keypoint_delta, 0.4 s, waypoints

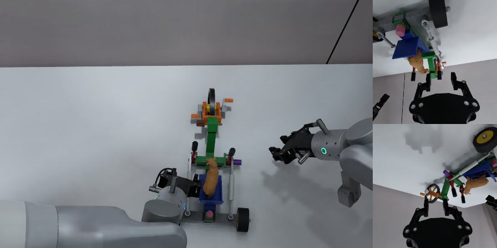R 207 869 374, -38 85 37, -71 -2 -70, 31. L -6 902 313, 16 78 60, -96 -2 27, 42. Camera 1052, 0 90 44, 100 0 0

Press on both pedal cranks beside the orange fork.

R538488500503500503496500498 L451480517496499503505499502
